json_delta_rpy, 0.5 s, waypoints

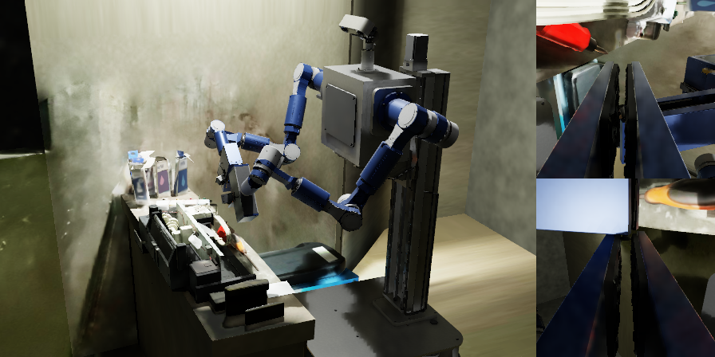R 434 12 131, 0 82 -58, 0 -58 -82, 4. L 461 28 131, 1 -82 -57, 0 -57 82, 3. Camera 940 1678 841, -32 -88 -34, -94 34 0

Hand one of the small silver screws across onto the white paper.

{"right": {"position": {"x": -0.2, "y": 0.0, "z": -0.2}, "rotation": {"roll": 0.0, "pitch": 0.1, "yaw": 0.0}, "grip": 0.22}, "left": {"rotation": {"roll": -0.1, "pitch": 0.0, "yaw": 0.0}, "grip": 0.00}}
